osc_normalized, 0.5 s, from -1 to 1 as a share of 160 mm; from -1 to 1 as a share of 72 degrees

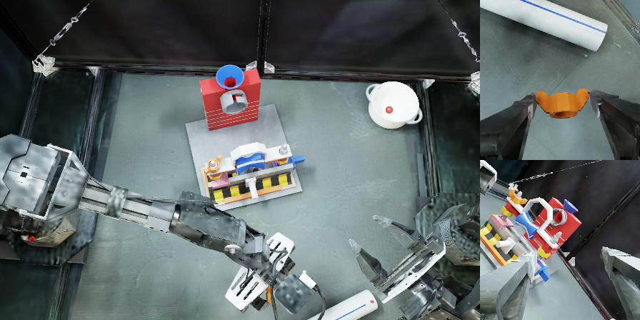R -35 -196 222, 62 78 9, 55 -51 66, 59. L -137 -42 118, -33 -39 -86, -78 62 3, 49. Camera -180 24 943, 36 2 -93, 5 -100 0

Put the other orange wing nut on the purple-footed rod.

[-0.041, 0.048, 0.002, -0.151, -0.222, -0.028, -1.00, 0.095, -0.075, 0.279, -0.144, 0.120, 0.160, 0.76]
